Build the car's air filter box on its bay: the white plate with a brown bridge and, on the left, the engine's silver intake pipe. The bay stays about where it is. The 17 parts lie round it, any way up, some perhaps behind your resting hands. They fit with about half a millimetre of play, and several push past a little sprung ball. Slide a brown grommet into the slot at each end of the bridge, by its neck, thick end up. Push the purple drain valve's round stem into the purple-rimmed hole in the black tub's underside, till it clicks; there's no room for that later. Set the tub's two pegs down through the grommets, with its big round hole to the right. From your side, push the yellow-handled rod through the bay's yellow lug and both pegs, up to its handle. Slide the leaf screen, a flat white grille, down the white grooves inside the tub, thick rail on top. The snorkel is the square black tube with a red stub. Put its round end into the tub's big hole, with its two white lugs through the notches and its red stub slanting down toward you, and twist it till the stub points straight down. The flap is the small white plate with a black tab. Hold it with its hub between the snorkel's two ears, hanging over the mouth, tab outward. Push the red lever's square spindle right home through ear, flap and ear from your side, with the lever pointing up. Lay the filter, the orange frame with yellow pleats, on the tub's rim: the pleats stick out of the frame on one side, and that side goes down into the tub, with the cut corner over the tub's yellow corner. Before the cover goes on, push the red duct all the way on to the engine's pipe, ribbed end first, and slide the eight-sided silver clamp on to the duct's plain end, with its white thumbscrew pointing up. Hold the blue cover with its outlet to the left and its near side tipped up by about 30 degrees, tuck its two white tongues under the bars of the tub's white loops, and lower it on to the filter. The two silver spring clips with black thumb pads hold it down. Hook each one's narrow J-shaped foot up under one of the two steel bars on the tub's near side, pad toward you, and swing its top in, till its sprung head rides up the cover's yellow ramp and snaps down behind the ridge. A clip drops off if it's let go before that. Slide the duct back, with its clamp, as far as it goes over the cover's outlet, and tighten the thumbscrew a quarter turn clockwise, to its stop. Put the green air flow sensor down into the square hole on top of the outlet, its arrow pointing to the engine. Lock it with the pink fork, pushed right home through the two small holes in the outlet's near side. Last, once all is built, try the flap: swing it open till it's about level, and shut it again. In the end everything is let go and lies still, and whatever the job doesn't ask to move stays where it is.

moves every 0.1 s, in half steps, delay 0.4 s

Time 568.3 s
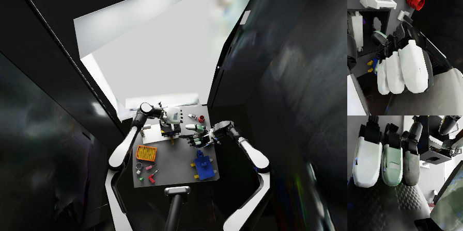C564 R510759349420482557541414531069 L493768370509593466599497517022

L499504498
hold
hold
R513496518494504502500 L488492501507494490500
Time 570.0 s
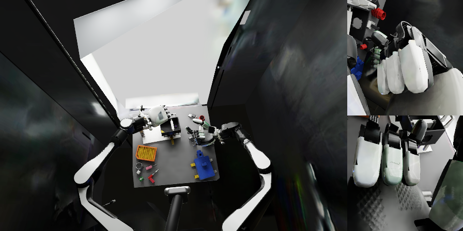C564 R521757361444503583563436545042 L480755368546588496577462550022

R520506517473522508500 L442484473490464497500
R520506517473520508500 L441486472489466498500
R522508519473520508500 L440492470486466501500
R522508519473522508500 L439492473486466501500
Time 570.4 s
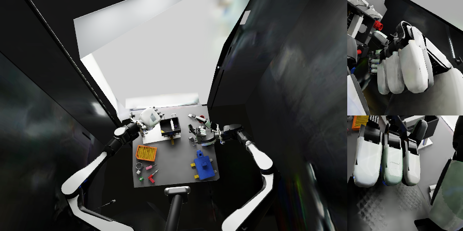C564 R525758365456517588573449546042 L470754364548587503562463570022

R520510517473522508500 L438492471483468500500
R519512516474522509500 L437492473480468500500
R520514517473522508500 L440490470476468495500
R519516518473520508500 L440490470477470492500
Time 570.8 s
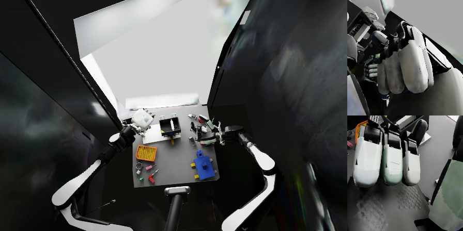C564 R529759369468533589582463544042 L459752359547588507544469584022

R514508519476520508500 L435490474475472494500
R511504522476522511500 L432492476474472492500
R512508519476522511500 L437490480473474488500
R513514518474520509500 L437492480473476488500
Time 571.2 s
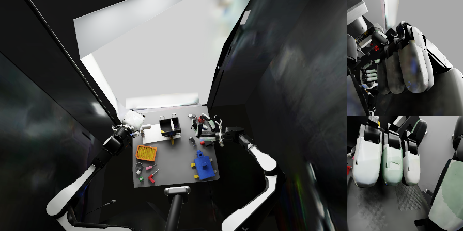C564 R532762372477547585589474538042 L449750355547588505528480594022

R509522516473520508500 L447488483472480483500
R504524515473520508500 L456488485473484481500
R506526515474520509500 L474492492483490488500
R512528519474522509500 L485500496492496496500
